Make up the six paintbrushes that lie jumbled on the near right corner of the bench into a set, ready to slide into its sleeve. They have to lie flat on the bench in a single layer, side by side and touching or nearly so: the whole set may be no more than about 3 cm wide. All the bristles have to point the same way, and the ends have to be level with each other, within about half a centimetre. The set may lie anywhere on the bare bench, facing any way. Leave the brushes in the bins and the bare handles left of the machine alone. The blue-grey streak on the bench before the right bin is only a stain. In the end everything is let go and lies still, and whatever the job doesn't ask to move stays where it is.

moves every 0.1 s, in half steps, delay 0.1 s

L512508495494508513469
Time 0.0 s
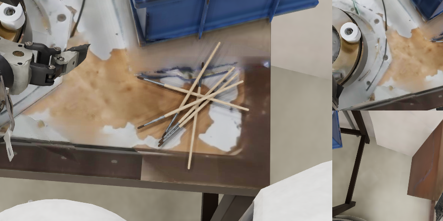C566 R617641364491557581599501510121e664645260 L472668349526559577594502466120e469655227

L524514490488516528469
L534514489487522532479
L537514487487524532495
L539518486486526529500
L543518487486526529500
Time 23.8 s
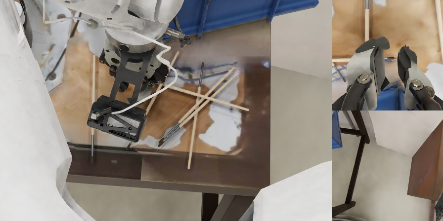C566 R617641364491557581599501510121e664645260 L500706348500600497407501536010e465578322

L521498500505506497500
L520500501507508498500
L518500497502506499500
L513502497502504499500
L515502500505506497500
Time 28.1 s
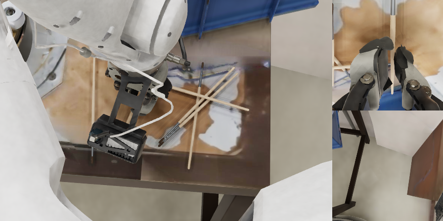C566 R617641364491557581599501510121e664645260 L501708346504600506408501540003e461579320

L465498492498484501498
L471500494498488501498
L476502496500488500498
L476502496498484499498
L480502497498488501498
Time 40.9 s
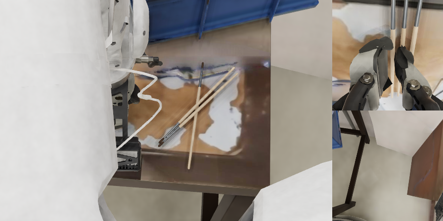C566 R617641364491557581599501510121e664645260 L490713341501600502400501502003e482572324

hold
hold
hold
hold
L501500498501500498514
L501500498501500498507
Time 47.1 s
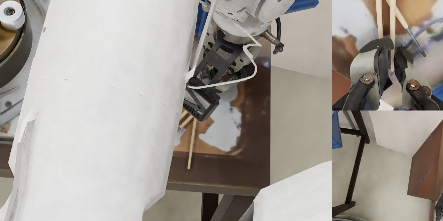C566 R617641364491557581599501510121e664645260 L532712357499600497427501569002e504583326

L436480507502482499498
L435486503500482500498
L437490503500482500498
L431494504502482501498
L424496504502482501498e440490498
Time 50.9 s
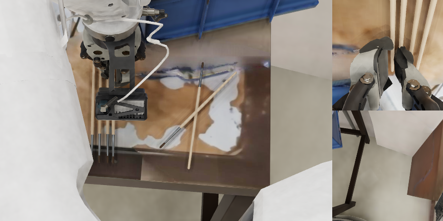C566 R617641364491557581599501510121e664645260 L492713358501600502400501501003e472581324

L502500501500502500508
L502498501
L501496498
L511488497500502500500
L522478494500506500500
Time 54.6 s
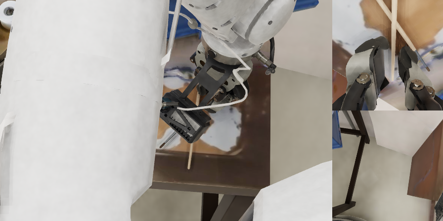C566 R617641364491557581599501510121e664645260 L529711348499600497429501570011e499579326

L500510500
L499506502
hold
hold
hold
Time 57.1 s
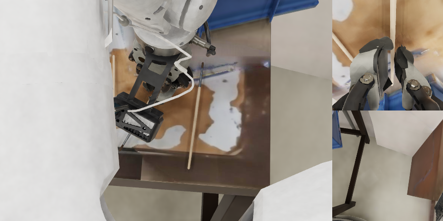C566 R617641364491557581599501510121e664645260 L507708350501600499413501548003e483575325

L471502500500482500497
L472502503501478498497e464506496
L477502502500484500497e468506495
L486504496501482498497
L488504499501478498497
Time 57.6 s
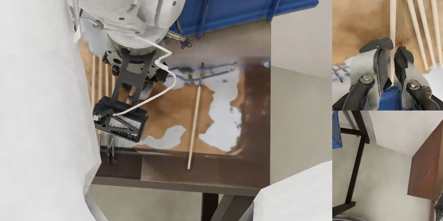C566 R617641364491557581599501510121e664645260 L500709351501600500406501534003e475575324

L488504497500484500497
L492504500500482500497
L492504500501476498497
L494504498501484498497
L496504499501484498497
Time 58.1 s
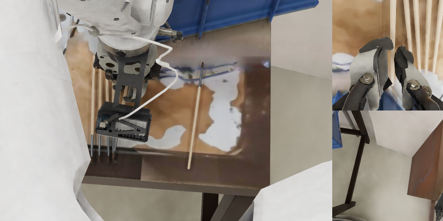C566 R617641364491557581599501510121e664645260 L497709351501600501402501518003e471576323

L494506498501476498497
L490508497500478500497
L494508498500484500497
L498506499500492500497
hold
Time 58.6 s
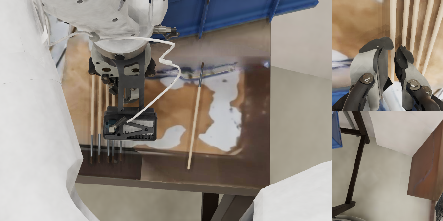C566 R617641364491557581599501510121e664645260 L495711350501600502400501503003e468578323

hold
hold
L500506500500498500509
L500510500
L501512498
L501510498
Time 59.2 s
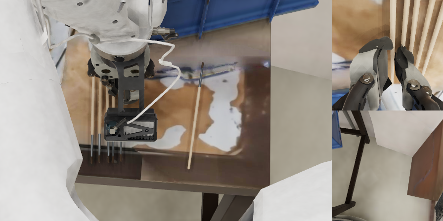C566 R617641364491557581599501510121e664645260 L495712350501600502400501501004e468579323

L502508499
L502504501
hold
hold
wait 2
L502500499501502498514
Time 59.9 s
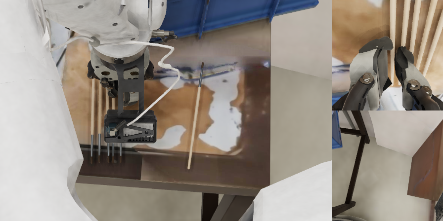C566 R617641364491557581599501510121e664645260 L495713350501600502400501501004e468580323

L502500501501502498507
hold
L498498499
L502490499500494500500
L507484496500490500500
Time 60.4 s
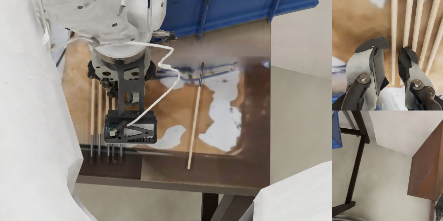C566 R617641364491557581599501510121e664645260 L495713350501600502400501501011e468580323

L525480490500476500500
L538482483500464500500
L545486481501462498500
L543490479501462498500
L527496485501440498500
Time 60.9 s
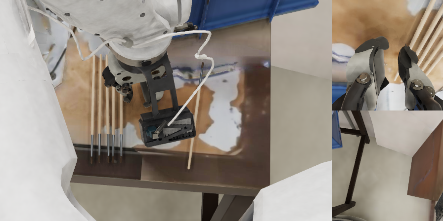C566 R617641364491557581599501510121e664645260 L502709347500600503404500474011e466580322

L512500493501420498500
L503502497499412498500
L505502497499410498500e462536487
L501500502500410500500e466536487
L502502501500410500500
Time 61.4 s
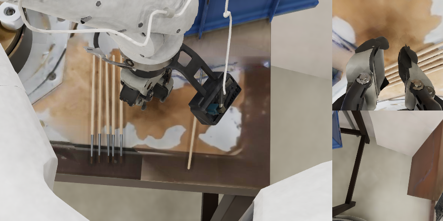C566 R617641364491557581599501510121e664645260 L504709345498600502448501415011e458587320

L502500501501410498500
L500500500500410500500
L500500500500410500500
L502502501500412500500e470542481
L522500489500432500500e481542486
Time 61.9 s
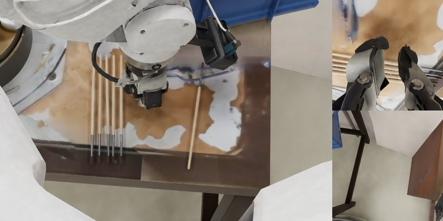C566 R617641364491557581599501510121e664645260 L505709345497600501528501404011e454592318

L547498473499452498500
L558496468499462498500
L552500471500464500500
L532502480500480500500
L528502483499478498500
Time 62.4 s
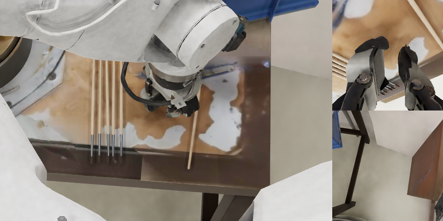C566 R617641364491557581599501510121e664645260 L514708340497600500565502424011e454600318

L527500487500468500500
L522500487500478500500
L520502489499478498500e499526496
L517502490500468500500e498530493
L513502491498476499500
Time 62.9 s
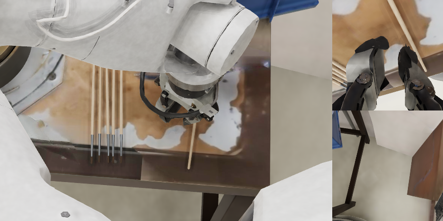C566 R617641364491557581599501510121e664645260 L519709338498600499581502442011e455604318

L514502494499476498500
L512502495500468500500
L508502494500478500500
L510502494500476500500
L510502494500464500500
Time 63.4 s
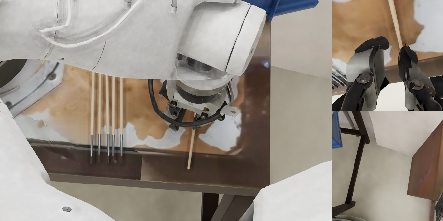C566 R617641364491557581599501510121e664645260 L522709337498600498593501462011e455609316

L512506493499468498500
L510508492499478498500
L503506497500488500500
hold
hold
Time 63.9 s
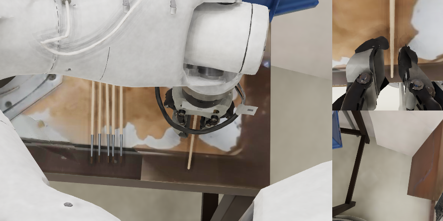C566 R617641364491557581599501510121e664645260 L524710336499600498598500481011e454614315

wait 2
L500504500
L500510500
L501512498
L499514496
L501512498
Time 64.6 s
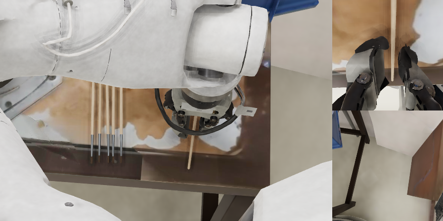C566 R617641364491557581599501510121e664645260 L523712336499600498598501482011e455614315

L501510498e507492506
L501508498e506490508
hold
hold
hold
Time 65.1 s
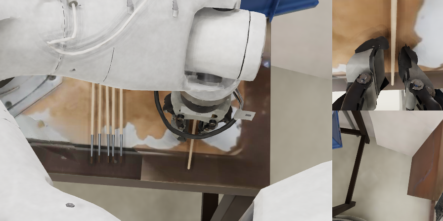C566 R617641364491557581599501510121e664645260 L523713335499600498598501482011e456614315

hold
L502500501500500500489
L500500500500500500489
hold
hold
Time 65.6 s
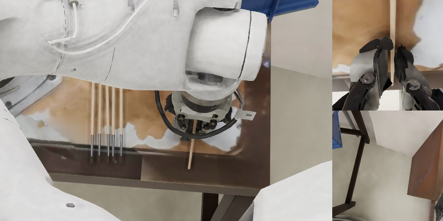C566 R617641364491557581599501510121e664645260 L524713335499600498598501481003e455613315

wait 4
L491488495500504500497
L484476489500510500497
L464474503500524500497
L450480515500536500497
L460488516501564502497e497438512
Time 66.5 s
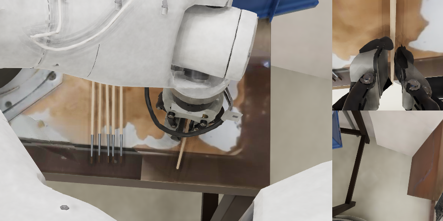C566 R617641364491557581599501510121e664645260 L517709335499600498594500466003e453607316

L484496506501590502497e516448519
L496498501501600502497
L496498501501598502497
L498498501502598501497
L498500501502598501497e509486507
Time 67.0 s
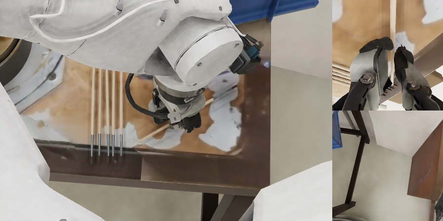C566 R617641364491557581599501510121e664645260 L515709336499600500533501406003e456597319

L498500501501598502497e505494504
L499500498499596502498
L501500498499596502498
L500500500499598502498
L480498513500572500498e487496494
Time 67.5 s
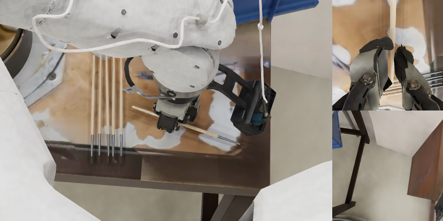C566 R617641364491557581599501510121e664645260 L515709336499600502454501411003e457593320

L457496530500546500498e471496486
L450498538500536500498
L455500535502536501498
L471502523502520501498
L476502518499522502498e513476506
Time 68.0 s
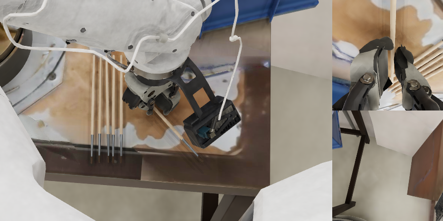C566 R617641364491557581599501510121e664645260 L506708343500600503421502439003e454591318

L478502521500532500498e522470510
L480500521503522503498
L483502516501524502498
L488502513500534500498
L488502513502522501498
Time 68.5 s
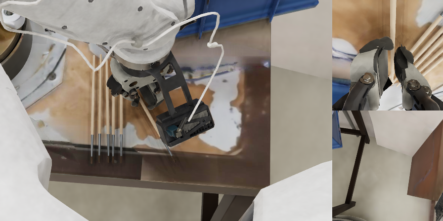C566 R617641364491557581599501510121e664645260 L501709346501600502408501460003e457586319

L491502510502524501498e525480509
L493502509500532500498e528478510
L491500510501524502498
L491502510501524502498
L493504509500536500498
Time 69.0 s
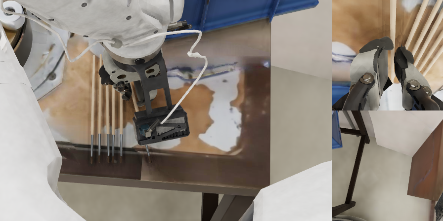C566 R617641364491557581599501510121e664645260 L499710348501600502402501482003e461583321

L493506509500532500498
L492508508502522501498
L496506505502512501498
hold
hold
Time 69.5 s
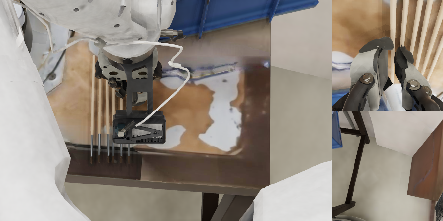C566 R617641364491557581599501510121e664645260 L498711349501600502400501501003e464581322

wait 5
L500504500500500500509
L498508499
L499512498
L499512498
L499510498
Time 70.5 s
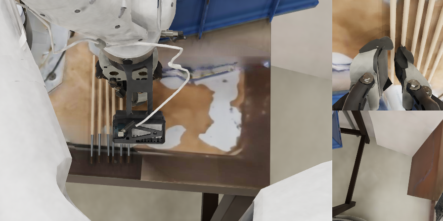C566 R617641364491557581599501510121e664645260 L498712350501600503400501502003e464582322

L498506499
hold
hold
hold
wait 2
L501500498500500500514
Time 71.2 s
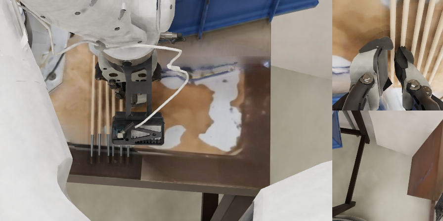C566 R617641364491557581599501510121e664645260 L498713350501600503400501502003e464583322

L500500500500500500507
L500498500
hold
L500490500
L500482500
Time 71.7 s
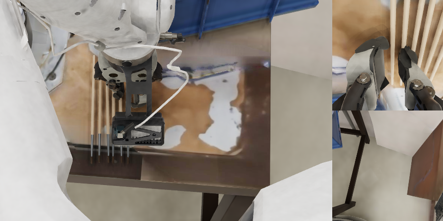C566 R617641364491557581599501510121e664645260 L498713350501600503400501502011e464583322

L499486502
L499494502
hold
hold
L491494493500498500540
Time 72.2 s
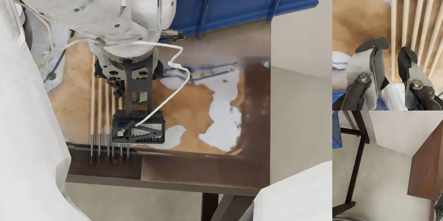C566 R617641364491557581599501510121e664645260 L498711350501600503400501502011e464581322

L483490487500498500540
L486492490500500500540
L488496492500500500522
L488498491500500500511
L486500490
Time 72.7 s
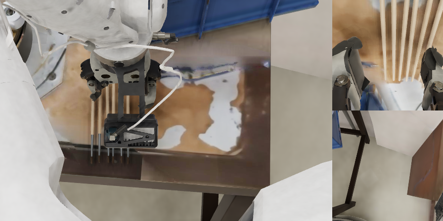C566 R617641364491557581599501510121e664645260 L495710347501600502400501501061e461580320

L489500493
L491500493
L491500493
L491500493
L493500496
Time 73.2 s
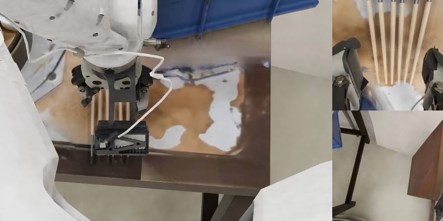C566 R617641364491557581599501510121e664645260 L492710345501600502400501501063e459579319

L496500499
hold
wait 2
L500504500
L500510500
L501514498
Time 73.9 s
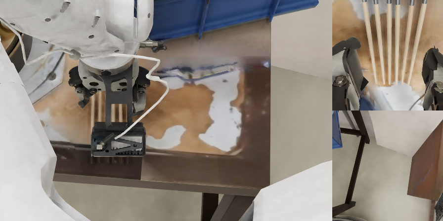C566 R617641364491557581599501510121e664645260 L491710345501600503400501501063e458579319

L501512498
L502512499
L504510501
L504508501
L504504501
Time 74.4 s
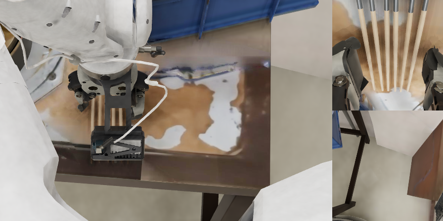C566 R617641364491557581599501510121e664645260 L491713344501600502400501501063e459581320

hold
hold
hold
hold
hold
L500500500500500500462
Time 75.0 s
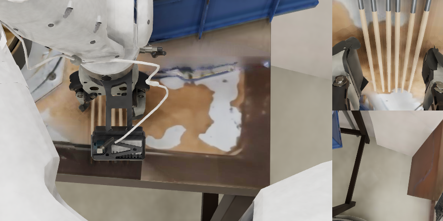C566 R617641364491557581599501510121e664645260 L491713345501600502400501501063e459581320

L500500500500500500462
L500500500500500500473
L500500500500500500491
hold
hold
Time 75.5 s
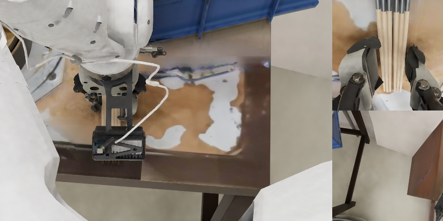C566 R617641364491557581599501510121e664645260 L491713345501600502400501501026e459581320

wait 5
L498500499
L496500499
L494500498
L494500498
L494500498
hold
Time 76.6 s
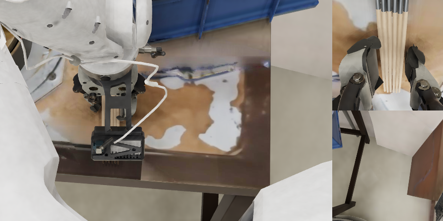C566 R617641364491557581599501510121e664645260 L491713345501600502400501501025e459581320

hold
hold
hold
L500498500500498500524
L500498500500500500524
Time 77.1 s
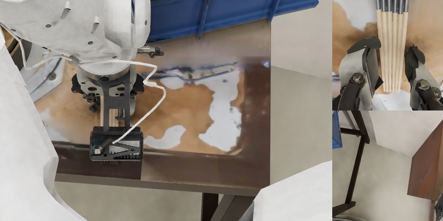C566 R617641364491557581599501510121e664645260 L491713344501600502400501501029e459581320

L500496500500500500516
L500494500
L500476494
L499460489
L501440473
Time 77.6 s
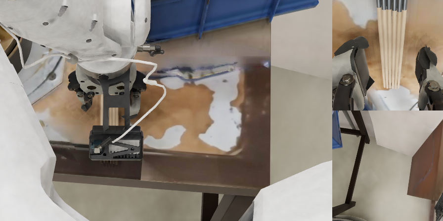C566 R617641364491557581599501510121e664645260 L491710344501600502400501501048e457578318

L501428457
L504428441
L505434435
L504452441
L504466455
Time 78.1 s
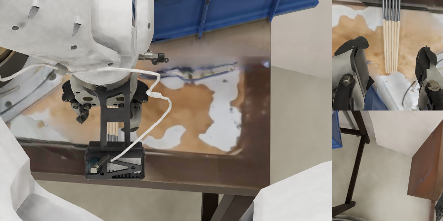C566 R617641364491557581599501510121e664645260 L491694331501600503400501501048e450567310

L501482475
L500494492
hold
hold
hold
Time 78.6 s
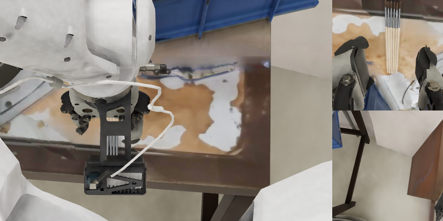C566 R617641364491557581599501510121e664645260 L491691327501600502400501501048e448564307

hold
hold
hold
hold
hold
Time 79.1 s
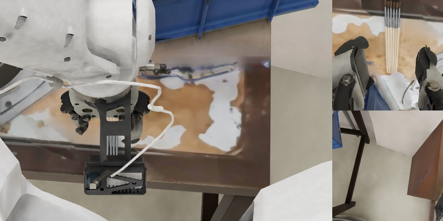C566 R617641364491557581599501510121e664645260 L491691327501600503400501501048e448564307

hold
hold
hold
hold
hold
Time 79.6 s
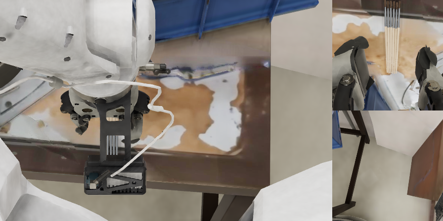C566 R617641364491557581599501510121e664645260 L491691327501600503400501501048e448564307

done
